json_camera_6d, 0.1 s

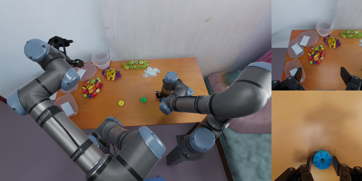R 215 76 1186, 1 51 86, 96 24 -15, 52. L -336 -126 822, -2 3 100, 100 -6 2, 87. Camera 1079, -2 -51 -86
{"right": {"position": [0.215, 0.076, 1.186], "rotation": [0.281, -0.828, 0.485, 0.960, 0.236, -0.152], "gripper": 0.052}, "left": {"position": [-0.336, -0.126, 0.822], "rotation": [-0.058, -0.998, 0.026, 0.998, -0.058, 0.023], "gripper": 0.087}}

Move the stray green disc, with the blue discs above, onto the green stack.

{"right": {"position": [0.215, 0.075, 1.183], "rotation": [0.282, -0.828, 0.485, 0.959, 0.236, -0.154], "gripper": 0.052}, "left": {"position": [-0.336, -0.126, 0.822], "rotation": [-0.058, -0.998, 0.026, 0.998, -0.058, 0.023], "gripper": 0.087}}
